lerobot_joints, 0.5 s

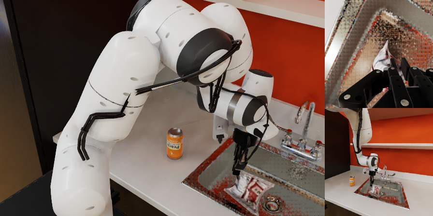R joints -44 24 29 -127 -20 141 56, 500 -125 145, -12 4 -99, 86 50 -8, 15. Camera -350 -471 953, 67 51 -54, 61 -79 1
{"j1.pos": -44.4, "j2.pos": 24.3, "j3.pos": 29.3, "j4.pos": -127.1, "j5.pos": -19.7, "j6.pos": 141.1, "j7.pos": 56.4, "grip.pos": 17}

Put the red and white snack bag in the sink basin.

{"j1.pos": -29.2, "j2.pos": 30.1, "j3.pos": 18.6, "j4.pos": -123.2, "j5.pos": -39.0, "j6.pos": 139.3, "j7.pos": 74.8, "grip.pos": 18}
